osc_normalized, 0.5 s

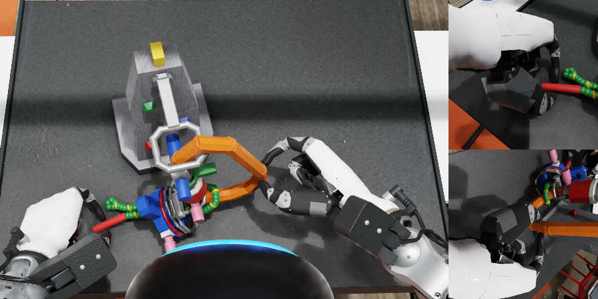R 310 -58 114, 12 93 -34, 99 -11 5, 17, tips 5 86 180, -5 120 178, -14 82 116, -32 84 115, -51 89 116. L 277 153 10, 20 -56 -80, -95 -32 -2, 16, tips -3 -82 181, -12 -116 177, -21 -81 116, -38 -83 114, -56 -87 113. Camera 2 17 861, 42 -3 -91, -1 -100 3

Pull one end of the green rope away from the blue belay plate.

[0.000, 0.000, 0.000, 0.000, 0.000, 0.000, 1.00, 0.000, 0.000, 0.000, 0.000, 0.000, 0.000, 0.000, 0.000, 0.000, 0.000, 0.000, 0.000, 0.000, 0.000, 0.000, 0.004, 0.005, -0.002, 0.005, -0.003, 0.004, 1.00, 0.001, -0.023, -0.009, 0.000, 0.018, -0.008, 0.000, 0.000, 0.000, 0.000, 0.000, 0.000, 0.000, 0.000, 0.000]
